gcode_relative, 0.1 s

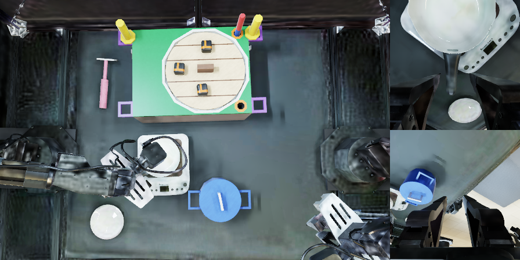R -148 -255 250, -19 28 -94, -82 -57 -1, 24. L -51 173 100, -1 -4 -100, -74 -67 3, 43. Camera -1 0 851, 11 1 -99, 0 -100 -1

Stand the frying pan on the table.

T1 G91 G1 X0.0 Y0.0 Z0.0 A0.0 B0.0 C0.0 S24.8
T2 G91 G1 X1.2 Y0.7 Z-9.0 A0.0 B0.1 C-0.2 S44.0
